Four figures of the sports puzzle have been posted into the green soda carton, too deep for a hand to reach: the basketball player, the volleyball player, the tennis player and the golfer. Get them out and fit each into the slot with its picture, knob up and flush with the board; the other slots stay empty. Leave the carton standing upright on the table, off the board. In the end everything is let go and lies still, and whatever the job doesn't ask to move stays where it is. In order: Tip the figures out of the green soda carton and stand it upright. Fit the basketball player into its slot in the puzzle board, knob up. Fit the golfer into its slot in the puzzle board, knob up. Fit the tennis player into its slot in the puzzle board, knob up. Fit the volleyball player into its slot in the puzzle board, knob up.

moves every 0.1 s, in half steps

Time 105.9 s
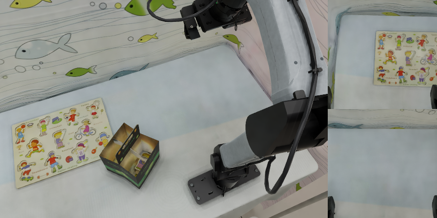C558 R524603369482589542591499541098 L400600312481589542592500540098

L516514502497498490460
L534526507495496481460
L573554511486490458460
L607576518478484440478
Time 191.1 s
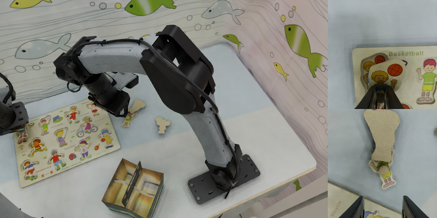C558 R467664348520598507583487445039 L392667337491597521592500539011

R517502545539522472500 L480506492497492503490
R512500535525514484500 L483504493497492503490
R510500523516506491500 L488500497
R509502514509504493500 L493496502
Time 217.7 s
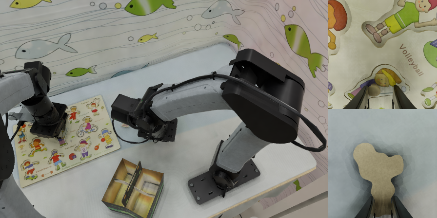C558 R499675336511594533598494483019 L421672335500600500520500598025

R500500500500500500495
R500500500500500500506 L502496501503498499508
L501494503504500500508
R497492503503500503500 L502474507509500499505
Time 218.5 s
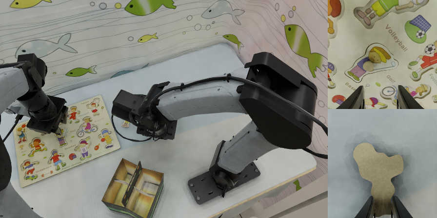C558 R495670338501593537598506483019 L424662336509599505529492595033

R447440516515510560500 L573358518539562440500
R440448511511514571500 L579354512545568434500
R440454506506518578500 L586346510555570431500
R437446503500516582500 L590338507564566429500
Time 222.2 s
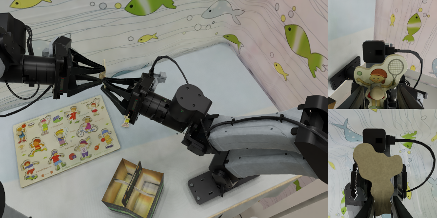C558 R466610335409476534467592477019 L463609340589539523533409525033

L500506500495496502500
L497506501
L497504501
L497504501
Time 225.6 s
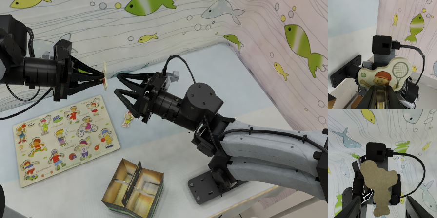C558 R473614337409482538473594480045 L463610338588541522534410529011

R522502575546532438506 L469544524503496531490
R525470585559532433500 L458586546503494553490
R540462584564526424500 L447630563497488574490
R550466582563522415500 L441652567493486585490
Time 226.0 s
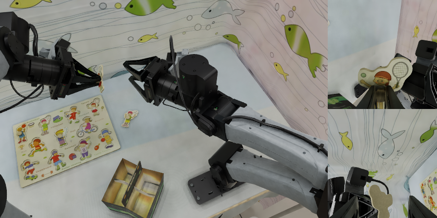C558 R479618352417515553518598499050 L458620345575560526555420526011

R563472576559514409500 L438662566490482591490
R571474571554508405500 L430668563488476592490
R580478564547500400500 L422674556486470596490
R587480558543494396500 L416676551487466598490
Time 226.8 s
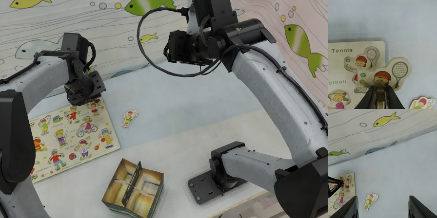C558 R508618365459573555591532525050 L446662361506595530590482539011

R586486533506460419500 L467552491489488523490
R566488530506464436500 L477538493492492516490
R541490522506476462500 L486532492494494510490
R526494517507488477500 L490528494494494509490
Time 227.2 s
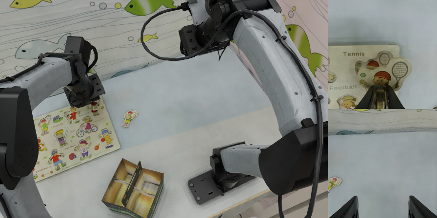C558 R517617368473583549591506540050 L444664361500596528590488541011

R515496510505496487500 L492526493493494506490
R512496509503502493500 L493526491493494506490
R512496509502504494500 L493526491493496506490
R510496508 L493526491493496506490
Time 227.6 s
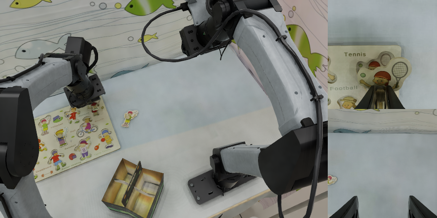C558 R518617369475583550590501543051 L444665360499596528590489542011

R508498507 L494522493493496506490
R507500505 L495514496
R503500503 L498504499
hold
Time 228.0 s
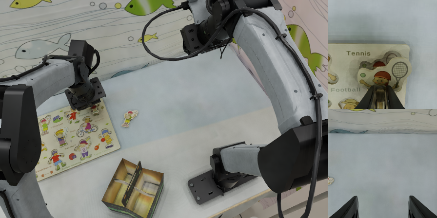C558 R518617369477583551591500542051 L443668360497597525590492544011

hold
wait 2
L499504502
L499510504
L499510504
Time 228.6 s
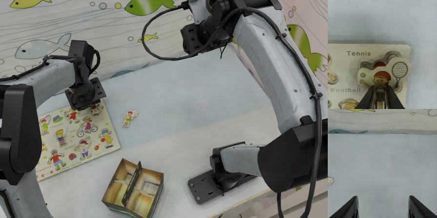C558 R519616369477583551591500542051 L443668360496597525589492544011

L499508504
L499504502
L499506502
L498508499
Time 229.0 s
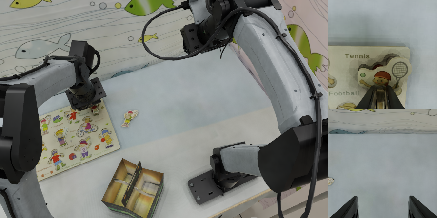C558 R519616369477583551591500542051 L443669360496597526589492544011

L498512495497500501490
L498514493
L498512493
L498508493
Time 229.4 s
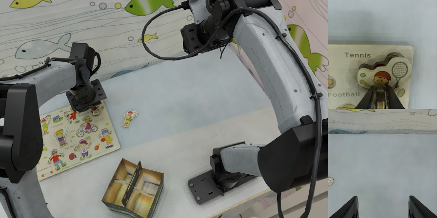C558 R519616370477583551591500541051 L443670360496597525589492544011

L498504495498500499490
L499502497
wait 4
L499502497498500499505
L501504498
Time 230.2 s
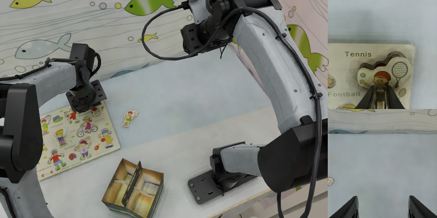C558 R519616370477583551591500541051 L443671359496597525589492544011

L501506496498500499514
L501506496497500501510
L501504498498500499508
hold
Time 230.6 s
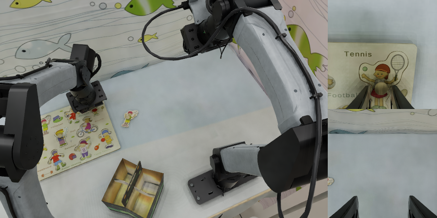C558 R519616370477583551591500541051 L443671359496597524589493544022

L499484502503500499500
L502466505509500499500
L524452505506514500512
L543436504506528502512
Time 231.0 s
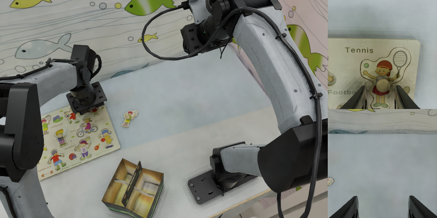C558 R519616370477583551591500541051 L443672358496597522590494544029

L587430502499554504506
L623428505495576502500
L635440501491588501500
L633466494487590501500
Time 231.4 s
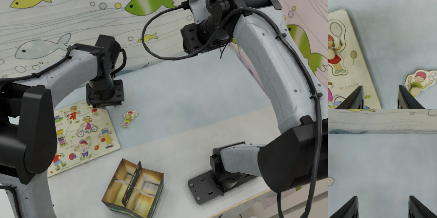C558 R519616370477583551591500541051 L462663355499599512600500508034

L593502493485568500500
L560520495487548499500
L530518501492528499500
L513510505496514499500
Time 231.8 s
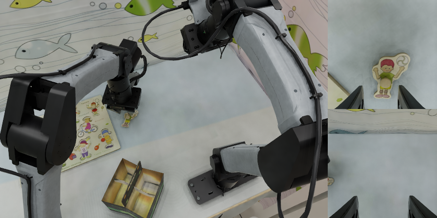C558 R519616370477583551591500541051 L471668352500600503599501485034

L508498512501508496500
L508490514503504497500
L508488512503504497500
L510488513505504498500
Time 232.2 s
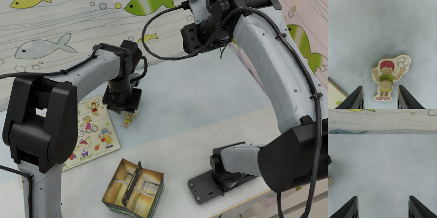C558 R519616370477583551591500541051 L471669352499600502598501482034

L508488512505502498500
L506488511
L507490509
L506492507
L503494503
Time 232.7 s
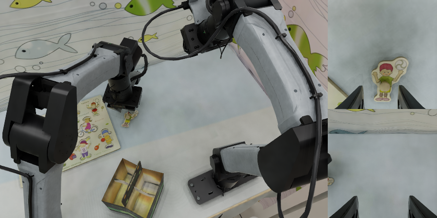C558 R519616370477583551591500541051 L471668353500600503598501482034

L504498501
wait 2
L503506493499502497500
L505514487
L502522484496502500500
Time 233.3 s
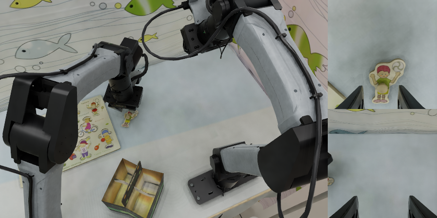C558 R519616369477583551591500541051 L472668353501600504598500481034

L498530478493502502500
L495532479492502503500
L493536480490500503500
L494530483492500503500
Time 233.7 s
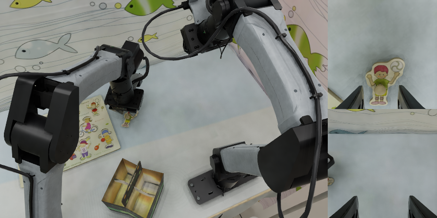C558 R519616369477583551591500541051 L473670352501600502598500480034

L494526483492500503500
L495520485495500502500
L494520487
L495520485
L493520484
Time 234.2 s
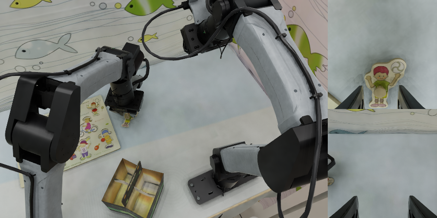C558 R519616369477583551591500541051 L472671351500600501598500480034

L494514487
L498508495
L498504499
hold
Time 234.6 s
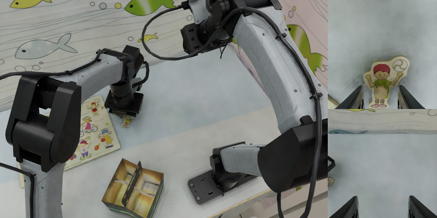C558 R519616369477583551591500541051 L472673350500600500598500480034

hold
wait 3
L500500500500500500473
L500500500500500500473
L500500500500500500487
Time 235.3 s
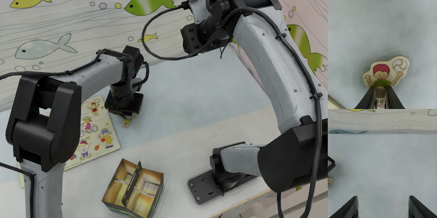C558 R519616369477583551591500541051 L472673350500600500598500480011

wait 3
L500500500500500500504
hold
L499488502503500499500
L500478504505500498500
L494454509512498496490
L489432513517496494490
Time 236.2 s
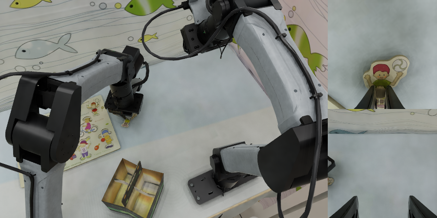C558 R519616369477583551591500541051 L472672350500600500598500480011

L460430510517490494490
L435432511518482492490
L417446510515478495490
L407458507512476496490
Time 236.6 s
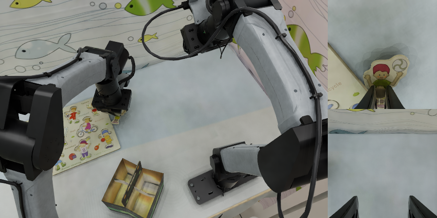C558 R519616369477583551591500541051 L465667350501600505599499487011

L411464502512476496490
L408464499512476496490
L428462502512480496490
L428462502514480497490
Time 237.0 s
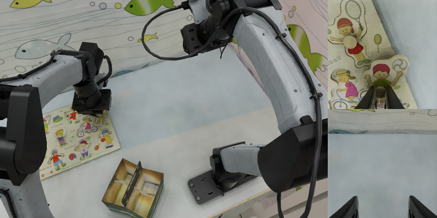C558 R519616369477583551591500541051 L450667349501600507600499500011

L425464501517480496490
L412464496516476498490
L427464499514480497490
L430464498516480498490
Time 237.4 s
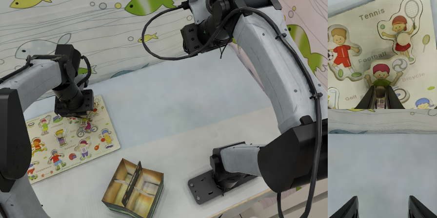C558 R519616369477583551591500541051 L438666348501599511599498512011

L424466496520480499490
L410466493519476501490
L427464495517480500490
L429464496518480503490
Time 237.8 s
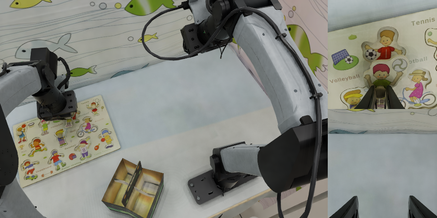C558 R519616369477583551591500541051 L426666346499599516597497523011

L423466494520478504490
L414464490522476504490
L425464490519480505490
L439470491515484506490
